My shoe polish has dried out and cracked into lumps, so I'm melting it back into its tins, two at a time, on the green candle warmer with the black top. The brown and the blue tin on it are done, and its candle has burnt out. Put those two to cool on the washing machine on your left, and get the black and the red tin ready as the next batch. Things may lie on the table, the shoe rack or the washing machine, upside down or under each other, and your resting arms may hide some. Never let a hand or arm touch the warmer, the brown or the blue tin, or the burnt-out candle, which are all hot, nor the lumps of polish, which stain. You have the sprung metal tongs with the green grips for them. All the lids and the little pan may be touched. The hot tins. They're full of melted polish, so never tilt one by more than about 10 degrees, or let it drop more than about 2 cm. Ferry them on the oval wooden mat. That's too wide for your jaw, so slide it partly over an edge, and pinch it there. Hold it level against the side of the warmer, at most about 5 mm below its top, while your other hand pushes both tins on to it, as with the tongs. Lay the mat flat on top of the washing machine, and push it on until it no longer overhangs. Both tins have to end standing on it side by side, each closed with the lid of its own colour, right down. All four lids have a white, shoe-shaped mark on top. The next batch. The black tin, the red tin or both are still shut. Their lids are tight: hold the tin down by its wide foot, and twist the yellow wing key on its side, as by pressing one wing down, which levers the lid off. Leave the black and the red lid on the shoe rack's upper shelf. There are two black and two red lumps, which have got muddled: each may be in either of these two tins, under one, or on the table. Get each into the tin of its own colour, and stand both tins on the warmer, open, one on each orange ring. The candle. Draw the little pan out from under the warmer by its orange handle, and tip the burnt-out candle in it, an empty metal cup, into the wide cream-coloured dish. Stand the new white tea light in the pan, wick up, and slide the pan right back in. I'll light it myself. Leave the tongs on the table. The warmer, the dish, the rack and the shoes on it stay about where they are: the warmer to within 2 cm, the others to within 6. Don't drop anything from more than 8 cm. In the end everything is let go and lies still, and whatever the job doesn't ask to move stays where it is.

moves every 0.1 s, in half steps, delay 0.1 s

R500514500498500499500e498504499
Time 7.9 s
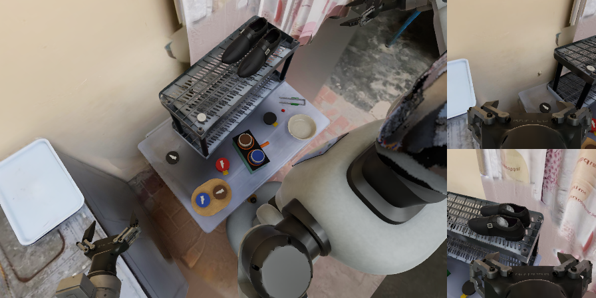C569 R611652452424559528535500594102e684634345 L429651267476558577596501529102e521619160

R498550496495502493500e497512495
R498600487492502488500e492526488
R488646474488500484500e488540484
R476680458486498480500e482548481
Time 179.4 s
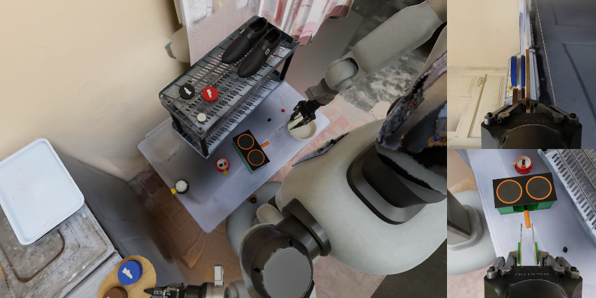C569 R576718367473596488460501592037e646571388 L440700211400500506500600500016e550627166

hold
L504504498
L503504500
L503504500
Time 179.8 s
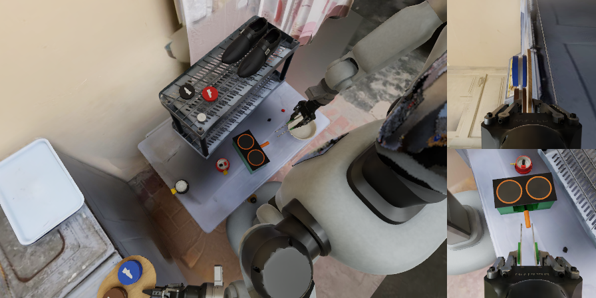C569 R576718367473596488460501592037e646571388 L440700211400500507500600500019e550626166

L514504499
L525504498
L525504498
L526504501
L530500502
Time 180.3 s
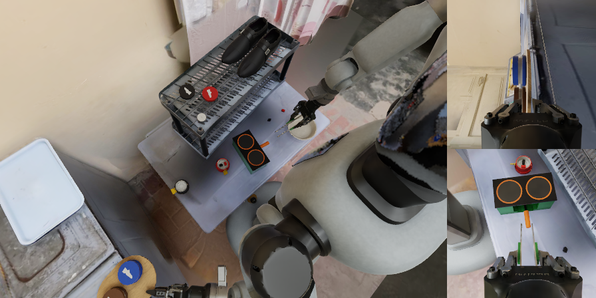C569 R576718367473596488460501592037e646571388 L444700211400500507500600500019e552625166

L534502503503500497500
L534502503504500495500
L533500505
L524500503501500496500e501484496
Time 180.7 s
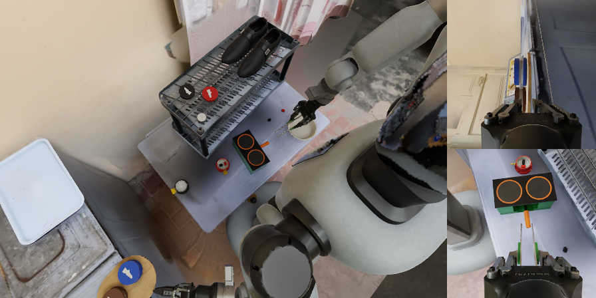C569 R576718367473596488460501592037e646571388 L450699212400501507501600501019e554622166

L515498513504502490500e489472488
L509494524508506485500
L509490529510506485500
L509490529509504484500
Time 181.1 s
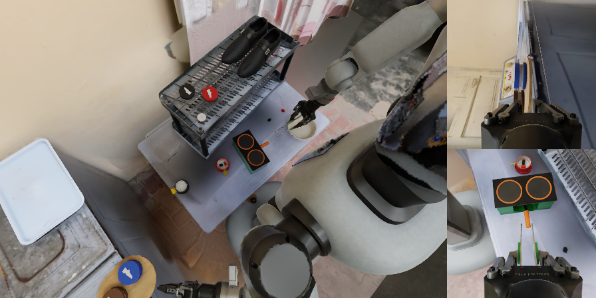C569 R576718367473596488460501592037e646571388 L452698215401509510509599505019e553617164

L507494522508502488500
L501494523509504487481
L497498524510506482481
L495492524509506484489
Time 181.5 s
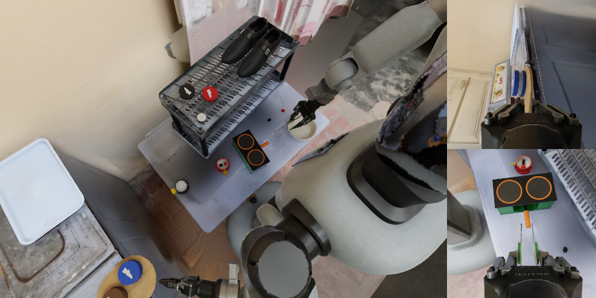C569 R576718367473596488460501592037e646571388 L452697220403519514520597511000e550610162

L496492523509504487500
L497496519506502490500
L495498517506504490500
L495498514506504490500
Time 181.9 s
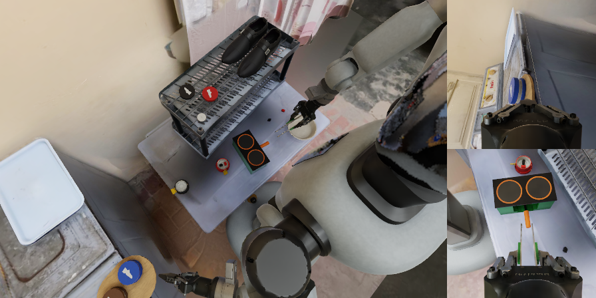C569 R576718367473596488460501592037e646571388 L451697224405526517528595515000e546605161

L495496514505502491500e500480500
L497498513505502491500e504484501
L496498510505502491500
L498500509504502493500
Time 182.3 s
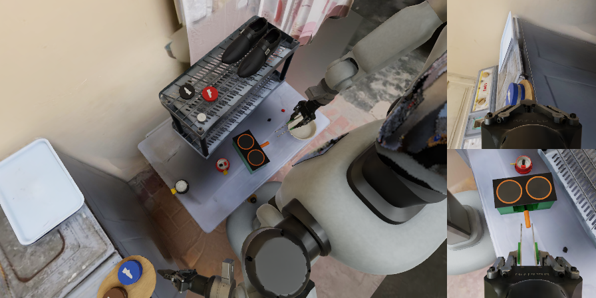C569 R576718367473596488460501592037e646571388 L450696226407531520535592518000e545601160

L496498510504502493500
L498500509504502493500
L498498509502502494500e511492502
L498500509502502494500e516494503
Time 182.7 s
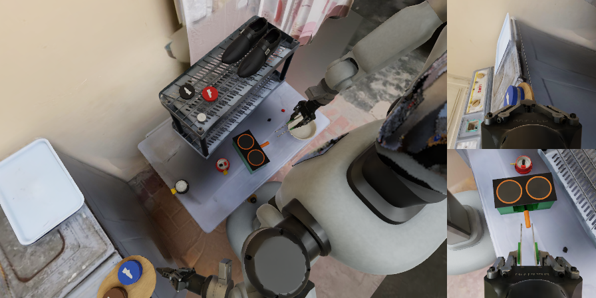C569 R576718367473596488460501592037e646571388 L449696228409535522539590519000e544599160

L499498507505502494500
L499500507504502493500
L499500507502502494500
L496498510502502494500e513496503
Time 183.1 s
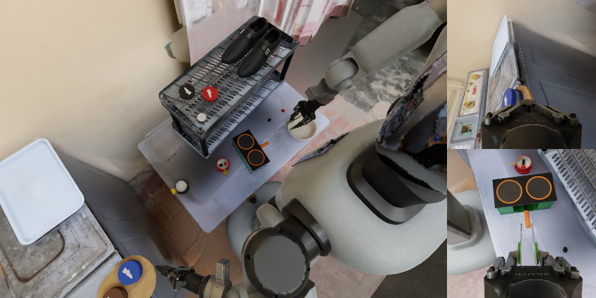C569 R576718367473596488460501592037e646571388 L448695230410537524542588521000e545597160

L498502509504502493500e519498506
L498498506504500495500
L500500503
hold
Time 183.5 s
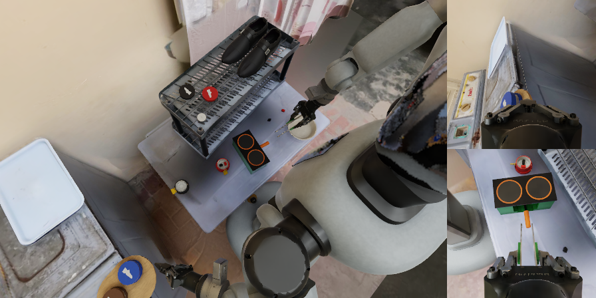C569 R576718367473596488460501592037e646571388 L448695231412540526545586522000e546597160

hold
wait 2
L499512502498500493500
L496522505498500487500
L491522508498502490500
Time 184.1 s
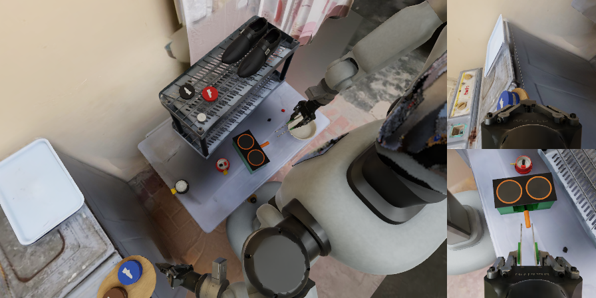C569 R576718367473596488460501592037e646571388 L448698231414544525550584521000e546597160

L488522505498500490500e504518501
L490514499498500493500e517516505
L485502490
L482498484
